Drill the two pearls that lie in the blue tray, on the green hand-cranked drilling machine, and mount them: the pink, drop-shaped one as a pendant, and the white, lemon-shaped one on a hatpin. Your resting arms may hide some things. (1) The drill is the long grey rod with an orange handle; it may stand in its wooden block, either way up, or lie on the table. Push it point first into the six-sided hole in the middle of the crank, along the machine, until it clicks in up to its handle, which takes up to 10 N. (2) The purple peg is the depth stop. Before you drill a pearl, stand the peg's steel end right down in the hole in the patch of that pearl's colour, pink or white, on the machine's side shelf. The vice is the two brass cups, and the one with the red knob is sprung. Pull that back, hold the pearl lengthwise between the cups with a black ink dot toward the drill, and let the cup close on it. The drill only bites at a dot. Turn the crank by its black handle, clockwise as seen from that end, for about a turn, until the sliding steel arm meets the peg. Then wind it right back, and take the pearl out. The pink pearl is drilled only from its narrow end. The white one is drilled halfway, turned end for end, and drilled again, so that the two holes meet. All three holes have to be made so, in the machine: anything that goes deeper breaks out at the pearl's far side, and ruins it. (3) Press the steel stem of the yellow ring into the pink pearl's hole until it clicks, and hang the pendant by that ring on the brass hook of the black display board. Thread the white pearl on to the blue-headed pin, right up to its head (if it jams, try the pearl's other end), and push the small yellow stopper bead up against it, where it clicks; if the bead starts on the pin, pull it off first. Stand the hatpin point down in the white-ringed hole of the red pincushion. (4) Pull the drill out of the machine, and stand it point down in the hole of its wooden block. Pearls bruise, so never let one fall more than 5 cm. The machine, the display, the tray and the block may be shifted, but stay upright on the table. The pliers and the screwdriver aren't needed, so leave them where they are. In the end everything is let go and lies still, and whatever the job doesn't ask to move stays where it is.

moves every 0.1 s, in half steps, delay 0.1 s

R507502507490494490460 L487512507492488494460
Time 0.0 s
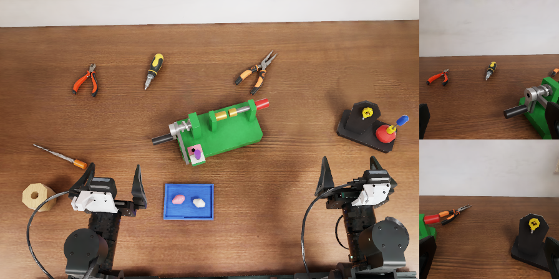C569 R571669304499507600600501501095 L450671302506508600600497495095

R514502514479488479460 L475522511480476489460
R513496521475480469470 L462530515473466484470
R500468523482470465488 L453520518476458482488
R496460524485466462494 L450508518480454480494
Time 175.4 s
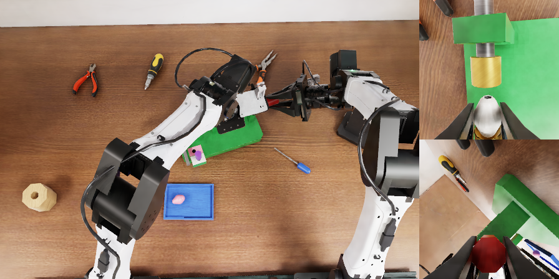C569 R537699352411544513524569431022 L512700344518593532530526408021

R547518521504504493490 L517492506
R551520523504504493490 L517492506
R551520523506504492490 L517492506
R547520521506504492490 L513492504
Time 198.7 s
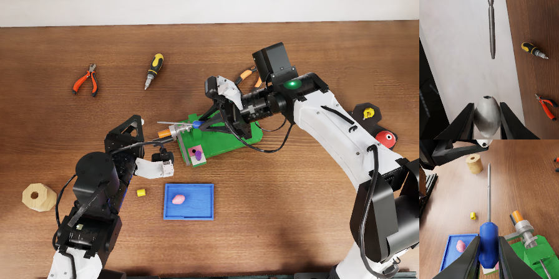C569 R493666322412545487497524597015 L463660322519529594482595475021

R487490490494494508490
R489492489493494507490
R489492489493494507490
R487492490494494508490
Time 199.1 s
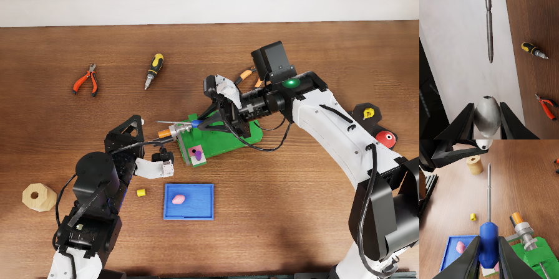C569 R493666322412545486497524597015 L463660322519529594482595475021

R490494490496496507490
R493496493496496504490
R497498497
hold
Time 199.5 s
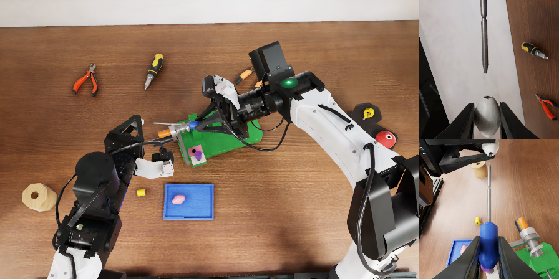C569 R492665321411542483494526596015 L463660322519529594482595475021

hold
hold
hold
L501498499
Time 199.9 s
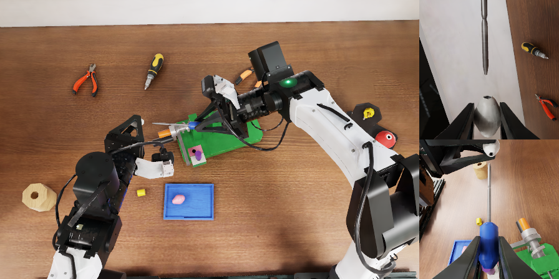C569 R491665321411541482494527596015 L463660322519529594482595475021

L503498497
L507498499
L511502500
L506504500
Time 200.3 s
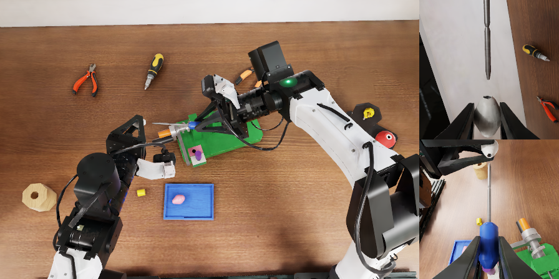C569 R491665321411541482494527596015 L464660322521528594481595476021

L499504501
L493504504
L494504503
L494504503
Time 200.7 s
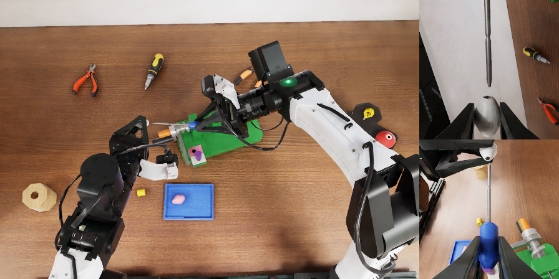C569 R491665321411541482494527596015 L465660322521528594481595476021

L494504503
L494504503
L497504503
hold
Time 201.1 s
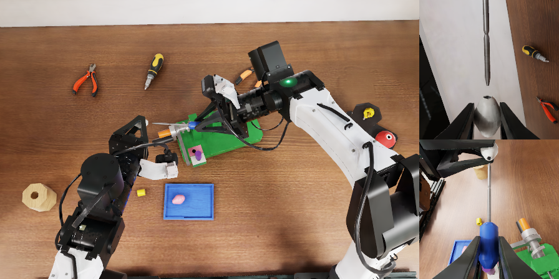C569 R491665321411541482494527596015 L465660322520529594481595475021

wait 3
L501498499
L503498500
L506498500
L508500500
